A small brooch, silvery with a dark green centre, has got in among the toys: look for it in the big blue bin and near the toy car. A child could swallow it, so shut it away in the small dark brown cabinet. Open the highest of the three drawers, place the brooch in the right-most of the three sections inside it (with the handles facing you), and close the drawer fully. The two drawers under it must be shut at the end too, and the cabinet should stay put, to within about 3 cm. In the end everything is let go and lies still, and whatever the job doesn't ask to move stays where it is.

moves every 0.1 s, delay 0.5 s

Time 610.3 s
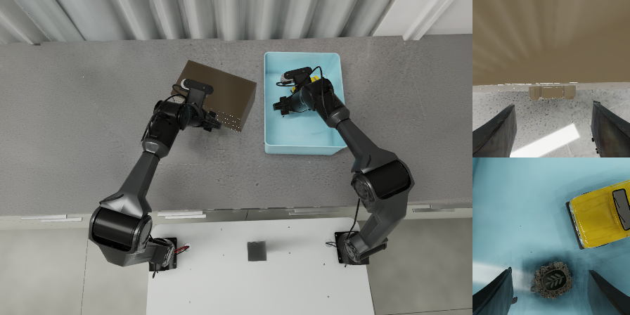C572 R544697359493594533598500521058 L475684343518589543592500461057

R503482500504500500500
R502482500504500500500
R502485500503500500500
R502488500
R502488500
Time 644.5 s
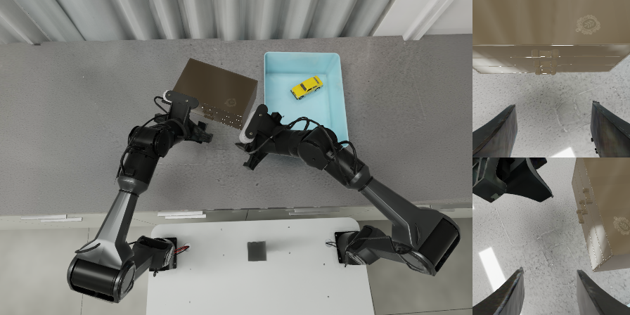C572 R503661316438570534548499588040 L472669331525579555592497461055

L492492498504500503500
L493492498504500503500
L493491498504500503500
L492491499504500503500
L492491499504500503500
L492491499504500503500
L492491499504500503500
L492491499504500503500
L492491499504500503500
L493493499503500502500
L495495500
L497498500
L498499500
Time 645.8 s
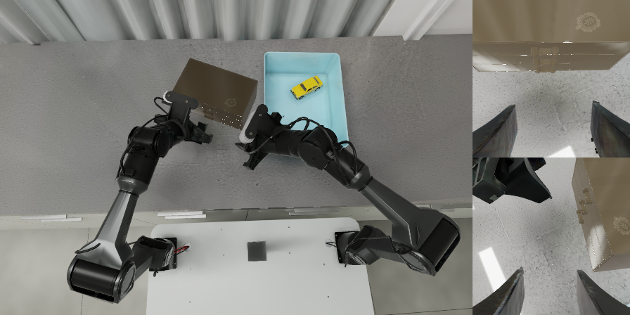C572 R503661316438570534548499588040 L472670330526579555592497461055

L498499500
L498499500
hold
hold
hold
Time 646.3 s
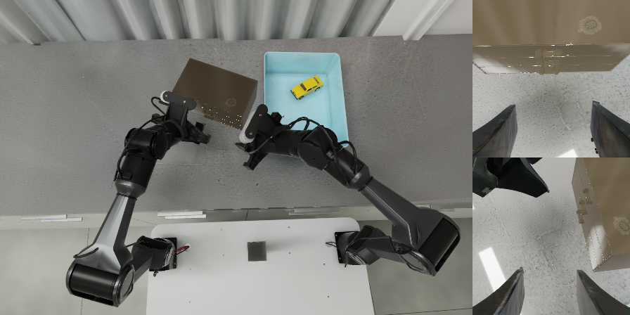C572 R503661316438570534548499588040 L471668330525578557592499461055

hold
hold
hold
hold
hold
